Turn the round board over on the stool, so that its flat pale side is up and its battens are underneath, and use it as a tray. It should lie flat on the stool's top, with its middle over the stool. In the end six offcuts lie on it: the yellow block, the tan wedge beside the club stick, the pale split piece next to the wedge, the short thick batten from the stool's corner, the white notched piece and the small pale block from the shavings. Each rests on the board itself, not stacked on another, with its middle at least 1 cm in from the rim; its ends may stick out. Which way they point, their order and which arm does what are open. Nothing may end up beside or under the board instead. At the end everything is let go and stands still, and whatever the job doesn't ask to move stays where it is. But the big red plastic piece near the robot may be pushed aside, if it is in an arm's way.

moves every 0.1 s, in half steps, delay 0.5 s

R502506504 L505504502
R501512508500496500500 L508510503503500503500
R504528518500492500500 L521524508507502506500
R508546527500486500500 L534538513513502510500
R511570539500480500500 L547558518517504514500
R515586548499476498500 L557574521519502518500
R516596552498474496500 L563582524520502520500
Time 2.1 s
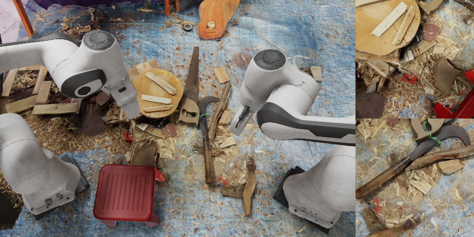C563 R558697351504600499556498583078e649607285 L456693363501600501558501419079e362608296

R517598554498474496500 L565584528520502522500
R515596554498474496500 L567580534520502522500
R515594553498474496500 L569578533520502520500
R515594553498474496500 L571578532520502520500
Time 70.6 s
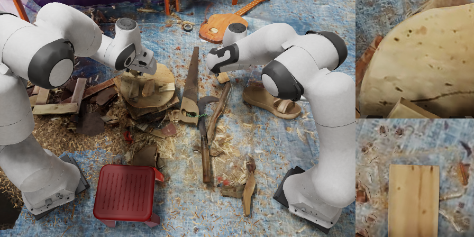C563 R560765446501600500593499537073e583638359 L456745430495600503596505472048e419615350

L498492495
L498492495
L498492495
L498492495
L498494495
L495496493
L495500493
L495502493
L497502497
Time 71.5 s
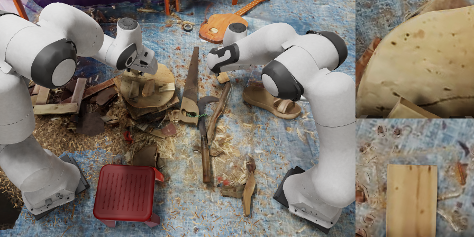C563 R561765446501600500593499537073e583638359 L456744430495600503596505471048e420615351

hold
hold
hold
hold
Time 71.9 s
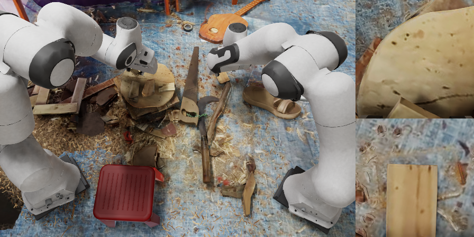C563 R561765446501600500593499537073e583638359 L456744429496600502596505472048e419615350

R498502501 L501502502
R498506505 L501506502
R495514513 L501510502
R492524521 L499516503
R489534529 L499522503
R485542535 L500528504
R487552534 L502532505
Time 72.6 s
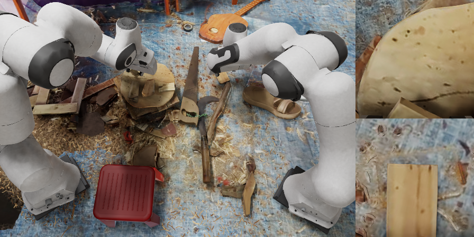C563 R560765446501600500593500537073e583638359 L456744429495600502596505472048e419615350

R488556532 L503536507
R492548526 L504534509
R492544521 L507536510
R491538519 L507534510
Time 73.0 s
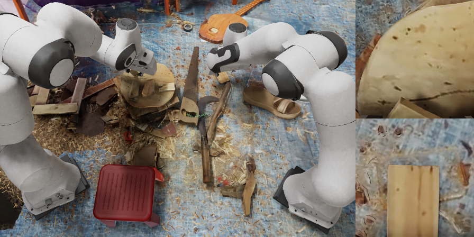C563 R560766447500600500593500537073e583640360 L455744429496600502596505472048e419615350

R493530518 L507532510
R493528518 L507530510
R493528518 L507528512
R493528518 L507528512
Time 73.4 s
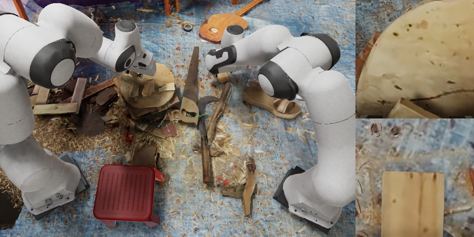C563 R559772448501600499593500537073e582644363 L455746428496600502596505472048e420615351

R493528518 L507528512
R495526518 L507530512
R495526518 L509530511
R495524518 L509528511
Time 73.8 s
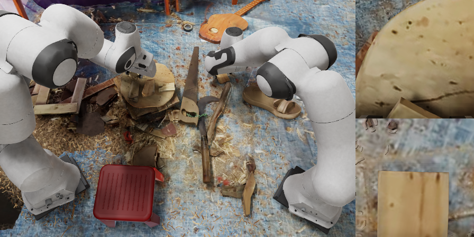C563 R559774448501600498593500537073e582646364 L454747428496600502596505472048e420616352

R493524518 L509528511
R494522520 L509526511
R494522520 L507524512
R494520520 L507524512
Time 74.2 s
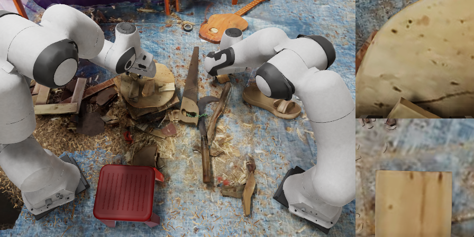C563 R559776448501600498593500537073e582647364 L454748428496600502596505472048e421616352

R495518518 L508522514
R495518518 L507520512
R495518518 L507516512
R494516516 L507508512
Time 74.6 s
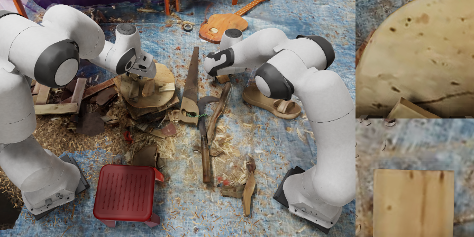C563 R559777448501600497593500537073e582648364 L454749428496600502596505472048e421617352

R497512512 L506502508
R497506508 L502496505
R500506504 L500494500
R499506503 L498494496
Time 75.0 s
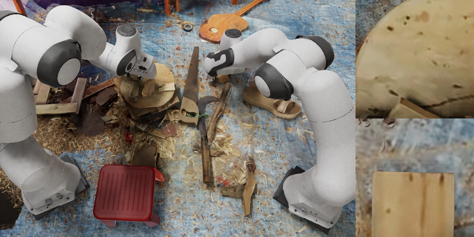C563 R559777449501600499593500536073e581649365 L455751429496600503596505472048e422618354

R499506503 L498496495
R499506503 L498496495
R499506503 L498496495
R499506503 L498496495
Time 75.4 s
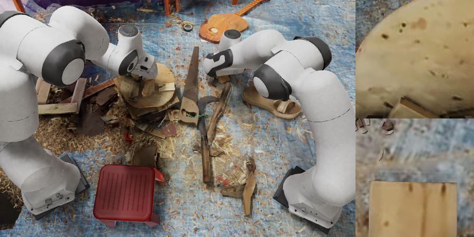C563 R558778450500600500593500536073e581650365 L456752430496600503596505472048e423619355

R499506503 L498496495
R499506503 L498496495
R499506503 L498496495
R499506503 L498496495
R499506503 L498496495
R499506503 L498496496
R499506503 L498496496
R499506503 L498496496
R499506503 L498496496
R499506503 L498496496
R499506503
R499506503
R499506503
R499506503
R499506503
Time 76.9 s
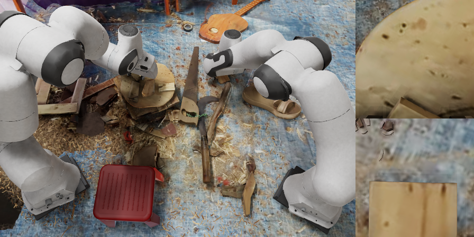C563 R558778450500600500593500536073e581650365 L456752430496600503596505472048e423619354

R499506503
R499500503 L501502502500500500514
R499496503 L501502502500500500514
R499496503500498500495 L501502502500500500511
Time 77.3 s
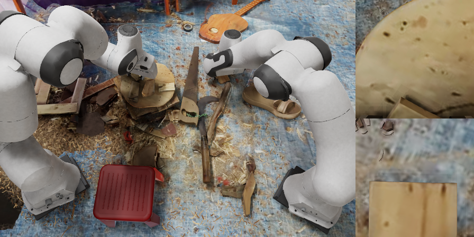C563 R558778450500600500593500536073e581650365 L455751429496600503596505472048e423618354

R501496502500498500495
R502496499500498500490
R501496497498498501490
R501496497498498501495
R502490495498498501490
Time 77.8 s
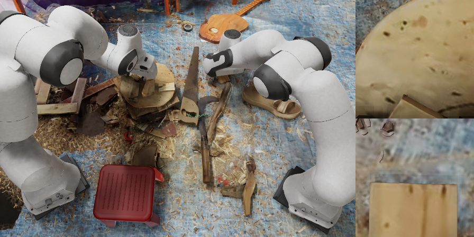C563 R558778451500600500593500537068e581650365 L455751429496600503596505472062e423618354

R502490495498498501495
R502490495498500501490
R502490495498500501495
R502490495498500501495
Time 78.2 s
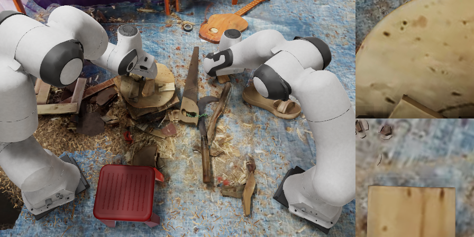C563 R559778451500600500593500537057e581650366 L455751429496600503596505472061e423618354

R502490495498500501495
R502490495498500501505
R502490495
R502490495
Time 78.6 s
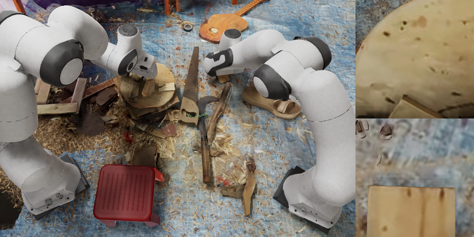C563 R559778451500600500593500537056e581650366 L455751429496600503596505472061e423618354

R501490493
R499490494
R501492493
R501494493
R503498492
R503500492
R504500494
R502500495
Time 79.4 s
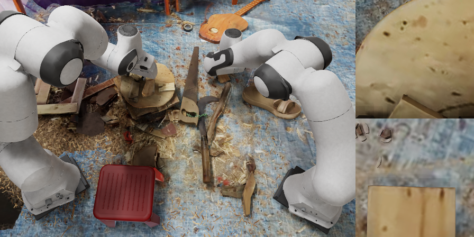C563 R558777451500600500593500537056e582650366 L455751429496600502596505472061e423618354

hold
hold
hold
hold
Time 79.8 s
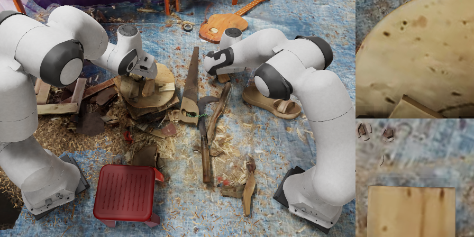C563 R559777451500600499593500537056e582649365 L455751429496600502596505472061e423618354

hold
hold
R501496502 L501494502
R501490502 L501486502
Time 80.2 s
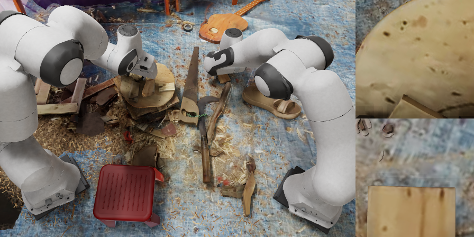C563 R559776451500600499593501537056e582648365 L456751430496600503596505472061e422618354

R488470499 L501466497
R475452493 L501446493
R453440488 L500438476503498501505
R435436483 L500432461506496499505
R440446483 L497440453507496501500
R437456482502506495500 L495458430509494500508
R435464483503506492500 L492474414511492500508
R453478488503506492500 L489484422511492500505
R450480491503506492500 L491488414514492498506
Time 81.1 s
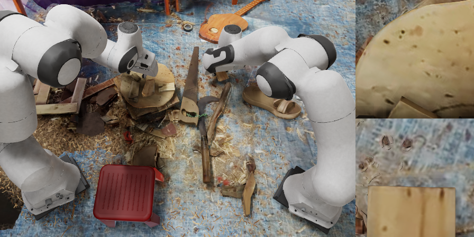C563 R553770450497600499592503539056e581645363 L457747430497600504596504472064e421617352

R446478496503506492500 L493490409516490497506
R436474498503508492500 L496490401517490495507
R427472497503508492500 L498490392516488493500
R420470498505506491500 L499490389516490493500
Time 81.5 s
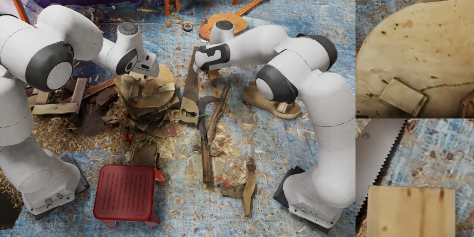C563 R542763446496600499592504539056e579642359 L458744423497600507596505474070e419613347

R420472498505506491500 L498490387516488493500
R421474500505506491500 L499494389516488491500
R422474502505506491500 L501498388515488489500
R423476504506506493500 L502506390512490488500
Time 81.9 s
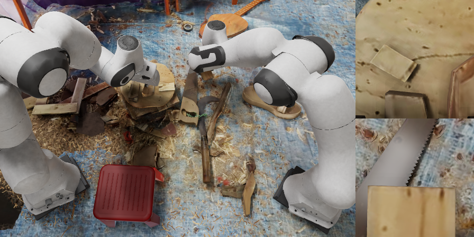C563 R533759443496600499593504537056e576641356 L459745414497599514597506478075e419611342

R421480504506506493500 L502512390512490488500
R421484504506508493500 L502522392510490489500
R417488506507508490500 L504532395510490489500
R415494505507508490500 L503544403511490491500
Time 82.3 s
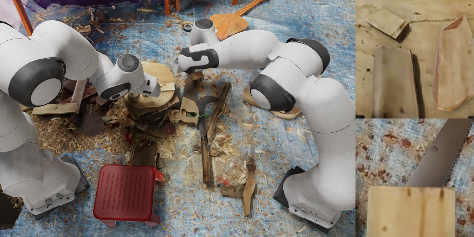C563 R519754440495600500593505536056e573641352 L460747400497597525598508484075e419609335

R413498506507506490500 L499554409513490494500
R435506511507506490500 L493546435510492498500
R440508513508506492500 L491546445511494500500
R446508515508506492500 L490542457508492499500
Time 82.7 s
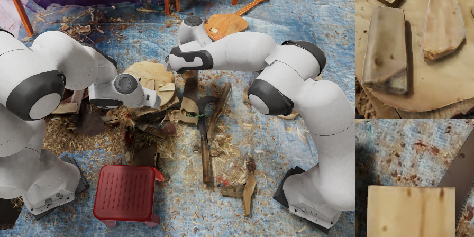C563 R507748437494600500594505535056e570642350 L462748387501595531599503489075e425610326

R447506515508506492500 L488540457507492497500
R458506514508506492500 L486530463505492496500
R462508513508506492500 L486530463503492497500
R464508514507506490500 L486528464501492497500
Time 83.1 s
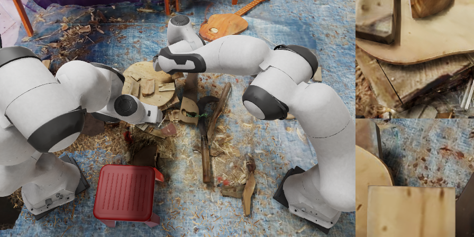C563 R498747435495600500594505534056e567644349 L463754378501593536599503490075e435615315

R466508513507506490500 L488526464500492496500
R466508513508504492500 L489524465500494496500e526534460
R469510514508504492500 L490522467500494496500
R475512513508506492500 L487520471500494496500
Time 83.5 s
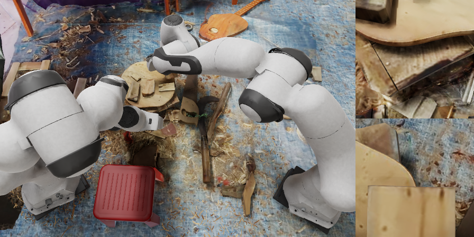C563 R492745434494600500594505534056e566647349 L464758375501592540600503492075e444622307

R475510513508506492500 L489520470501494497500
R474510511508506492500 L489520470501494497500
R477510512508506492500 L490516474500496496500
R482512513507504490500 L492512477500496496500
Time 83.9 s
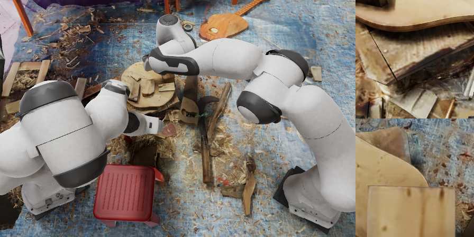C563 R489745434494600500594505534056e565649349 L464761373501591540600502493075e447625304

R486512513507504490500 L491508480498496496500
R489512514508504492500 L492506482498494496500
R490512513508506492500 L494504481498494496500
R490512513508506492500 L494504481498494496500
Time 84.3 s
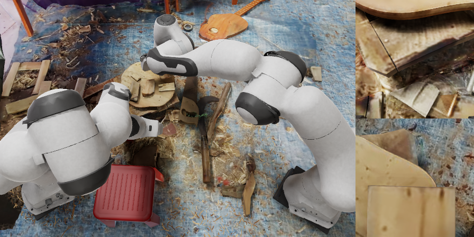C563 R487744434494600501594505533056e564650349 L463763371500591541600503493075e449628301

R490510511506504493500 L492504482
R490506511505502496500 L492504486
R491498509 L491502491
R494494507 L494502496
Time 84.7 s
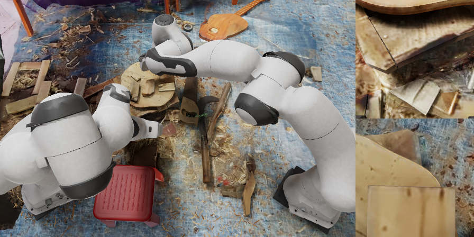C563 R487745434495600501594504533056e563651349 L463763371500591541600502494075e450629300

R499492503 L496500502
R503494501
R504496498
R503500497
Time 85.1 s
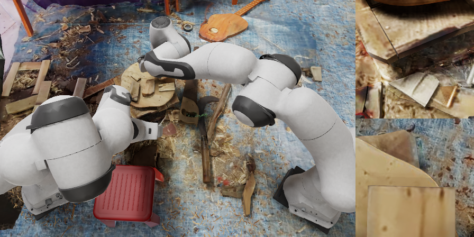C563 R485747435499600504595500532056e562654349 L463764368501591541600501496075e450629298

R503500497
R503500497
R503500497
R503500497
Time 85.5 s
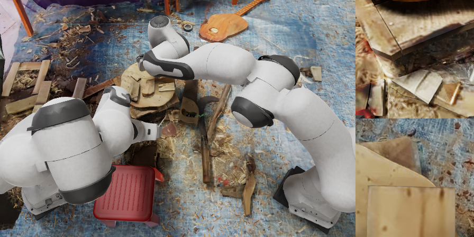C563 R485746436499600504595500532056e562655349 L462764369501591541600501496075e450630298

R503500497
R503500497
R503500497
R503500497
R503498497
R503498497
R501496497
R501496497
R499496498
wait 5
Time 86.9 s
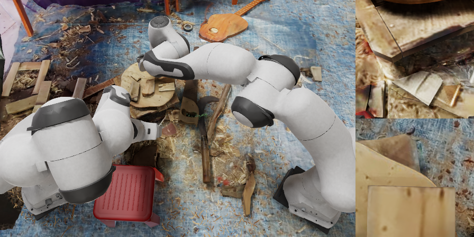C563 R485746435499600504595500532056e562655349 L462764369501591541600501496075e450630298

R499504503 L503502503
R499506503 L503504507
R499514503 L504512518
R499520503 L506520528
R497524503501500502500 L507528536
R496528506 L507534541500504500500
R494528507 L507538536
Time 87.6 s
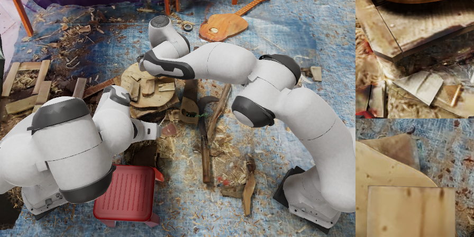C563 R485746435499600503595500532056e562654349 L462764369501591541600501496075e450630299

R493528510 L506540528
R493526510 L506536519
R491522510 L508532514
R491520509 L509530511
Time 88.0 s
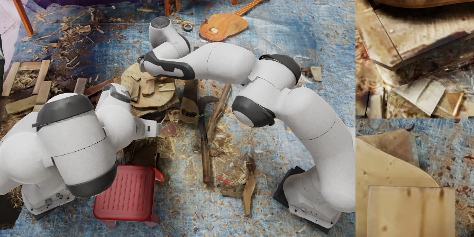C563 R486747434499600502595501531056e562654350 L462766373501592540600500497075e453632302

R491516509 L509524509
R491516509 L509522509
R491516510 L509520509
R491518510 L510518509e510516507
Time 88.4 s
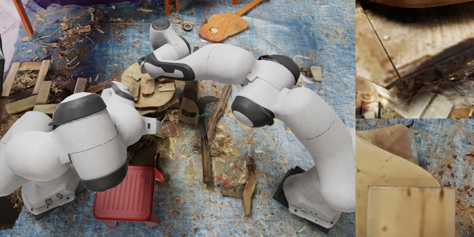C563 R486750434499600502595501531056e562655350 L462770376502592539600500495075e457637305

R491520510 L510516509e510514507
R491518510 L510516507
R490518511 L509514509
R490514511 L509512509
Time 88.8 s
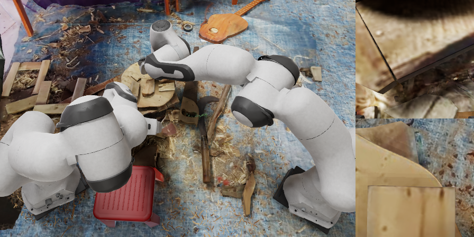C563 R486750434499600502595501531056e562656350 L462772377501592539600501494075e459640306

R489512509 L509510509
R489512509 L509510509
R490512511 L508508508
R489510509 L508508508
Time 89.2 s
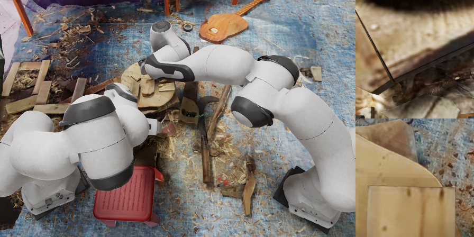C563 R486751434499600502595500531056e562656350 L462773377501592539600501495075e460641307

R491508509 L507508506
R492504508 L504506505
R493500505 L503502503
R497498503
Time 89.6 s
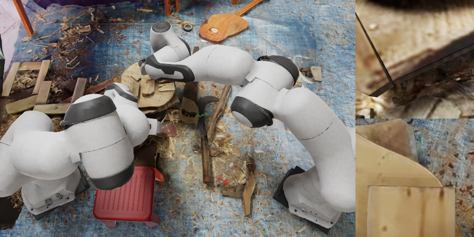C563 R486752434498600503595501531056e562657350 L462774377501592539600501495075e460642307

hold
hold
hold
R503500497
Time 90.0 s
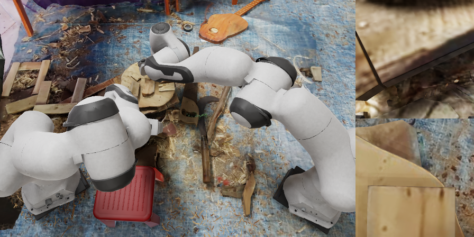C563 R485753435498600504595501532056e562658351 L463775378502592540600501495075e461643306

R503500497
R503500497
R503500497
R503500497
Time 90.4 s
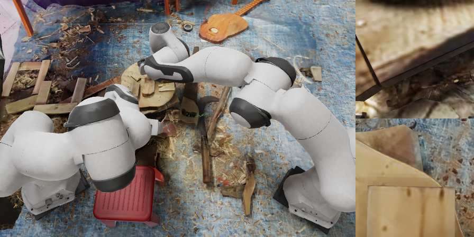C563 R485753436498600504595501532056e562659351 L463775378502592540600501495075e461643306

R504500498
R504500498
R503500497
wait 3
R501498497498500501514 L501498502502500499495
R501498497498500501514 L501498502502500499495
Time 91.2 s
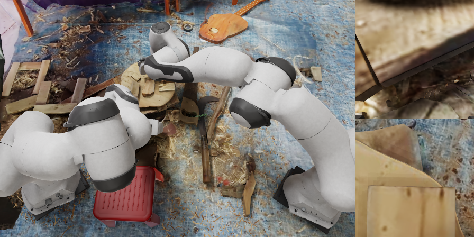C563 R485753436498600504595501531056e562659351 L463775378502592540600501495075e461643306

R501498497498500501510 L501498502502500499490
L499498498500500500490
L497500497501500502490
L498502495499500503490
L497502493499500503495
